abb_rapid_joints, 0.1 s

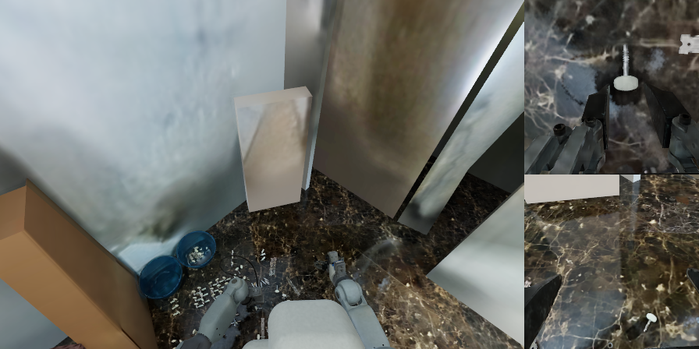R joints -69 68 20 101 22 -33 6, 552 -221 245, 82 10 -56, 13 -99 1, 101. L joints 50 -62 9 -76 35 25 63, 372 146 24, 1 -21 -98, -100 -7 0, 29. Camera -55 69 1545, 67 1 -74, -3 -100 -3
T_ROB_R: MoveAbsJ [-68.8,68.4,19.9,101.3,22.3,-33.2,6.4], vmax, fine, tool0;
T_ROB_R: g_MoveTo 101.4;
T_ROB_L: MoveAbsJ [49.6,-62.3,9.5,-76.1,35.4,25.0,62.6], vmax, fine, tool0;
T_ROB_L: g_MoveTo 29.1;

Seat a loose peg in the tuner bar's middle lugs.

T_ROB_L: MoveAbsJ [48.2,-61.4,9.6,-77.5,35.8,25.7,64.7], vmax, fine, tool0;
